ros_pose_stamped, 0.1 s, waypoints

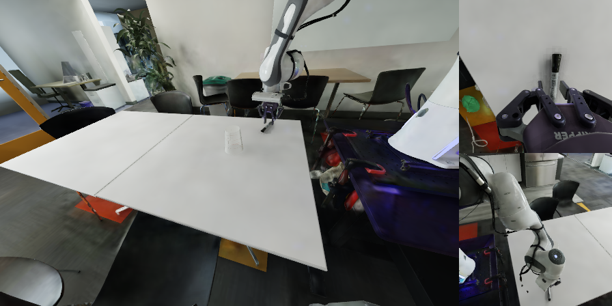R 469 -249 45, -2 1 -100, 95 -32 -2, 40. Camera 457 499 404, 27 -74 -61, -96 -28 -8
pose: {position: {x: 0.4692, y: -0.2490, z: 0.0445}, orientation: {x: -0.812, y: -0.583, z: 0.004, w: 0.010}}
gripper: {position: 0.0398}

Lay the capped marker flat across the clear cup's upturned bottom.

pose: {position: {x: 0.4783, y: -0.2589, z: 0.0225}, orientation: {x: -0.807, y: -0.590, z: 0.002, w: 0.000}}
